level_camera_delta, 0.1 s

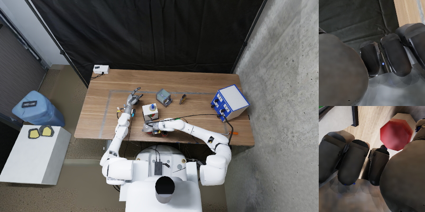R -61 1277 456, 14 95 28, 93 -3 -38, 62, tips -65 -130 230, -62 -204 229, -27 -140 130, -8 -146 122, 9 -152 116. L -131 1150 735, 92 -20 34, -22 46 86, 96, tips -74 119 217, -79 234 214, -28 152 127, -8 157 118, 9 162 111. Camera 1314, 1 88 47, 100 -1 0

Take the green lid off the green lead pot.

R509458504501504500503t500500500i500501500 L500500500500500500501
